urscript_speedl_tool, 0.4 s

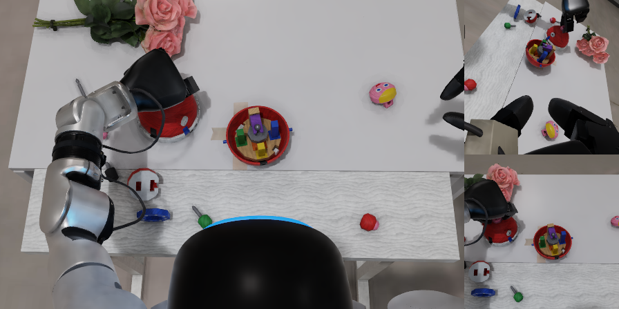R 247 642 303, -83 55 12, -16 -44 89, 16, tips -8 66 125, -12 89 122, -48 36 55. L -160 772 394, -11 96 25, 94 2 34, 26, tips 18 67 124, 18 100 129, 51 47 52. Camera 845, -6 93 35, 100 6 0

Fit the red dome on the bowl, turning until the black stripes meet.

speedl(in_tool([0.000, 0.000, 0.000, 0.00, 0.00, 0.00]), a=5) # right
rq_move(197) # right
set_thumb([0.000, 0.000, 0.000]) # right
set_index([0.000, 0.000, 0.000]) # right
set_middle([0.000, 0.000, 0.000]) # right
speedl(in_tool([0.005, 0.022, -0.100, 0.40, 0.41, -0.10]), a=5) # left
rq_move(255) # left
set_thumb([0.000, 0.000, 0.000]) # left
set_index([0.000, 0.000, 0.000]) # left
set_middle([0.000, 0.000, 0.000]) # left
